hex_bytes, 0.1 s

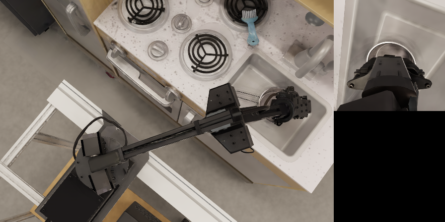R 292 878 162, 8 98 21, -33 22 -92, 45. Camera 842, 0 99 17, 100 0 0

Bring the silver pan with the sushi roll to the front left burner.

7C77DF7997E37FB7EA19A
